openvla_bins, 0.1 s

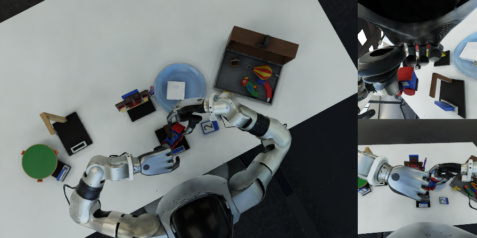R -3 31 1128, -42 86 29, 83 49 -27, 29, tips -6 -69 137, -7 -112 134, 5 -76 88, 19 -80 86, 30 -85 75. L -34 106 1104, 25 -22 94, 97 6 -25, 44, tips -5 69 137, -6 127 135, 7 79 84, 22 81 85, 36 82 77. Camera 1339, 0 -7 -100

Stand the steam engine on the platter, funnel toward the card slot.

128 130 131 129 127 123 0 128 128 128 128 128 128 128 128 128 128 128 128 128 128 128 128 128 128 128 128 128 143 128 128 128 128 128 128 128 128 128 128 128 128 128 128 128
